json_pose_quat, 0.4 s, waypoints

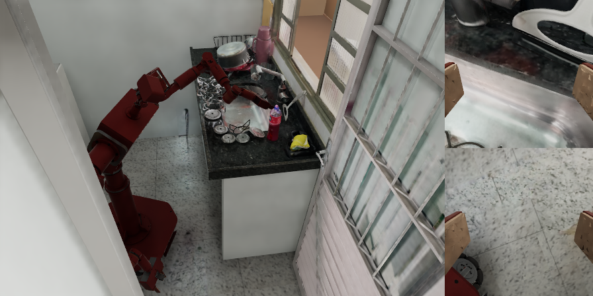R 418 -406 -459, 31 1 -95, 2 -100 0, 74. L 787 589 71, 61 52 -59, 68 -73 6, 73. Base. Head 45 46. Camera 918 -1046 1161, -19 72 -67, 97 25 0
{"right": {"position": [0.418, -0.406, -0.459], "rotation": [0.002, -0.988, -0.009, -0.156], "gripper": 0.074}, "left": {"position": [0.787, 0.589, 0.071], "rotation": [0.140, -0.826, -0.337, -0.428], "gripper": 0.073}, "base": [0.000, 0.000, 0.000], "head": [0.785, 0.801]}

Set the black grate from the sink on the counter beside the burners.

{"left": {"position": [0.730, 0.601, 0.007], "rotation": [0.045, -0.884, -0.356, -0.301], "gripper": 0.074}, "base": [0.000, 0.000, 0.001]}
